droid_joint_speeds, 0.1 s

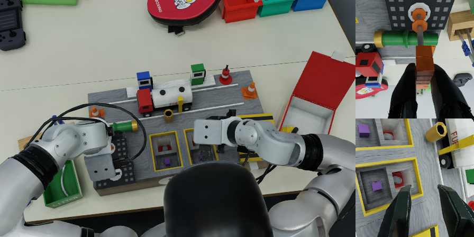R joints -52 -59 40 -48 36 75 22, 278 -61 147, 51 44 -74, 85 -16 50, 28. L joints -134 83 -130 -23 23 -32 -49, 285 175 185, 47 3 -88, -5 100 1, 13. Camera -55 55 849, 46 -7 -88, -14 -99 0

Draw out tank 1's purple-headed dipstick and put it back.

[-0.65, 0.05, 0.75, 0.23, -0.34, -0.41, 0.55, 0.64, 0.00, 0.00, 0.00, 0.00, 0.00, 0.00, 0.00, 1.00]
